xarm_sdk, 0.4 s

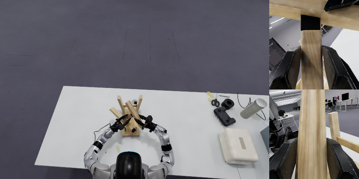R 351 -40 240, 50 86 7, 85 -47 -23, 34. L 364 19 214, 58 -77 25, -52 -60 -61, 28. Camera -97 -5 1207, 57 -1 -82, 2 -100 3
right.set_servo_cartesian([350.8, -39.6, 239.8, -72.0, -76.2, -47.5])
right.set_gripper_position(340)
left.set_servo_cartesian([364.4, 18.8, 214.0, -67.2, -48.8, -160.3])
left.set_gripper_position(281)

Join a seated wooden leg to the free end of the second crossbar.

right.set_servo_cartesian([352.6, -41.4, 238.8, -73.9, -76.4, -46.9])
right.set_gripper_position(0)
left.set_servo_cartesian([360.5, 13.7, 209.9, -63.7, -47.8, -164.7])
left.set_gripper_position(0)
